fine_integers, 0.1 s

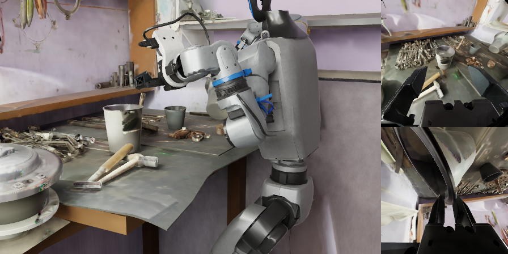R 319 -311 153, 55 23 -80, -20 97 15, 12. L 166 269 191, 88 -39 -27, -39 -92 7, 82. Camera -367 951 272, 53 -82 -21, -84 -54 -1
31892,-31135,15278,-1970,25170,2665,1239,16553,26906,19080,22631,-4001,16840,8170

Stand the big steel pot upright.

31284,-27770,15699,-2880,25057,461,592,16552,26899,19087,22635,-4014,16841,8180
